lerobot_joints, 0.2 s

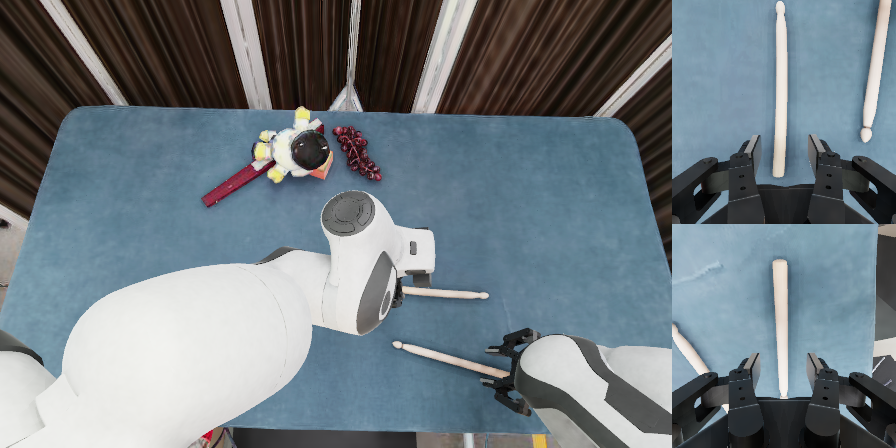R joints 9 -19 -30 -174 28 153 13, 292 -293 88, 10 36 -93, -97 22 -2, 43. L joints -20 20 -18 -131 -28 159 33, 436 -124 85, 0 -34 -94, -100 0 1, 42. Camera 227 -4 870, 38 1 -93, 7 -100 2
{"right_j1.pos": 9.2, "right_j2.pos": -18.8, "right_j3.pos": -30.2, "right_j4.pos": -173.5, "right_j5.pos": 27.8, "right_j6.pos": 152.9, "right_j7.pos": 12.8, "right_grip.pos": 50, "left_j1.pos": -20.2, "left_j2.pos": 19.7, "left_j3.pos": -18.4, "left_j4.pos": -131.0, "left_j5.pos": -28.0, "left_j6.pos": 159.2, "left_j7.pos": 33.1, "left_grip.pos": 50}

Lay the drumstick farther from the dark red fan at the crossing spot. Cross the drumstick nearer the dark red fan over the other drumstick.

{"right_j1.pos": 21.2, "right_j2.pos": -3.6, "right_j3.pos": -42.6, "right_j4.pos": -167.0, "right_j5.pos": 49.3, "right_j6.pos": 150.9, "right_j7.pos": -11.0, "right_grip.pos": 50, "left_j1.pos": -20.3, "left_j2.pos": 26.4, "left_j3.pos": -19.1, "left_j4.pos": -128.1, "left_j5.pos": -28.1, "left_j6.pos": 163.1, "left_j7.pos": 35.3, "left_grip.pos": 50}
